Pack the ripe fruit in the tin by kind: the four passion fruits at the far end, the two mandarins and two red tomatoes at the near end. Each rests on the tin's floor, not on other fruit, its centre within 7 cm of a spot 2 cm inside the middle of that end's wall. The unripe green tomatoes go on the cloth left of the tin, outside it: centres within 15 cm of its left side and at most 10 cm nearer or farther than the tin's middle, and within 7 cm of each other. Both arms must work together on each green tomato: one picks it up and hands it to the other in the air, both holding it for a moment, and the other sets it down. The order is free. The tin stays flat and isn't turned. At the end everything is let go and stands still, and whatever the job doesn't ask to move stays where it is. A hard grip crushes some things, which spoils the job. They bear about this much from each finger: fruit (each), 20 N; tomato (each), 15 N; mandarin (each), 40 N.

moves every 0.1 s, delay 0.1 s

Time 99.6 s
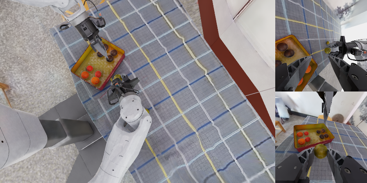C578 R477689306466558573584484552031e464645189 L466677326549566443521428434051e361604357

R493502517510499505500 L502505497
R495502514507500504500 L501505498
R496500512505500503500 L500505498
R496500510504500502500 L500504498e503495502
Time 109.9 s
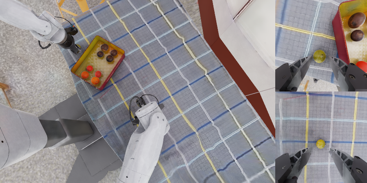C578 R511704266497598517587494550054e482626185 L418715354511599512572500431046e350600354

R497527504 L505466500500500498500
R496525503500499500495 L512464497496503495500
R496521502500499500495 L517464494493505493500
R497514501499499501495 L514475498495503494500
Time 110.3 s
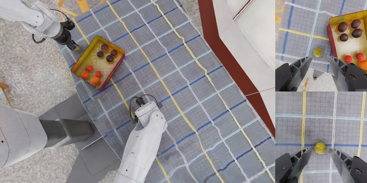C578 R510714267497598518586494550050e480630188 L421701352516599505569492428046e344595353

R498510501499500501495 L516479496494504493500
R499509502500500500495 L520478491491506492500
R499506501500500500495 L524478492491506491500
R498504500500499501495 L524481492491506491500
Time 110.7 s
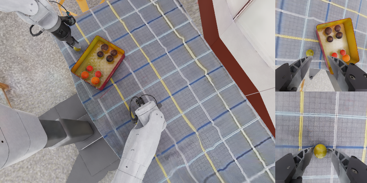C578 R510717268496598517586494550043e480631189 L428693347527596491562476425046e342592352

R499503500500499500495 L524484492491506491500
R498502500500500500495 L524486493492506491500
R498502501500500500495 L524486492491506491500
R498502501500500500495 L524486491491506491500
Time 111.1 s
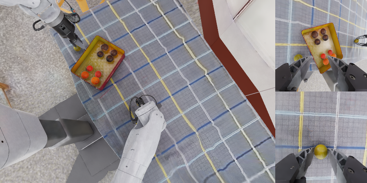C578 R510717268496598517586494550036e480631189 L437688342537589474550457425046e344593353

R499501500500500500495 L525486492491506491500
R499500500500500500495 L525486490491506491500
R499496500500500500495 L526486491491506492500
R499492500500500500495 L526485489491506492500
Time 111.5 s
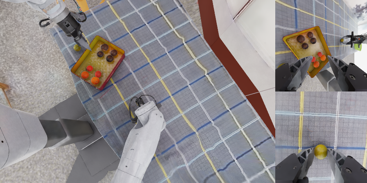C578 R510717268496598517586494551033e480631189 L446683338543581460538443427046e347595354

R501484499500500500495 L527484490492505492505
R503479500500500500508 L524486491493505493505
R504479501 L521488493495504494500
R504488501 L512493498498501497500
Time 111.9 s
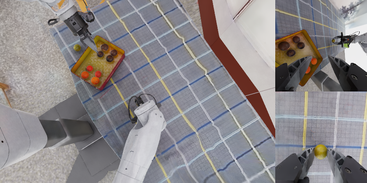C578 R509711268495599517586495551032e481629188 L456677332547569446525430433050e354598356

R503489501 L509495498499500499500
R502486500 L509494498499501499500
R503485501 L509494497
R503487501 L508495499
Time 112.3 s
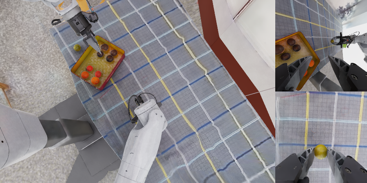C578 R509707268495599517586495551032e482628187 L459675331548568444524429434050e356599357

R502490500 L507495499
R503491500 L506495499
R503491500 L505496499500500498500
R502491501 L505496498
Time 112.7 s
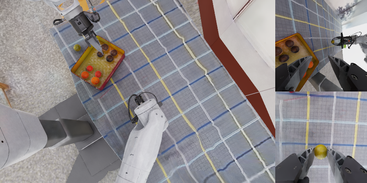C578 R509704267495599517586495551032e482627186 L461675330548568444523429434050e358600357

R502491501 L505496498
R502494500 L505497499
R503496500 L503497500
R502497500 L502498501
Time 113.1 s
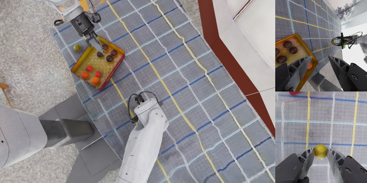C578 R509702268496598517586495551032e483626186 L462674329548567444523428434050e358600357

R502497500 L502498501
R502498500 L502498501
R502498500 L502498501
R501498500 L501498501
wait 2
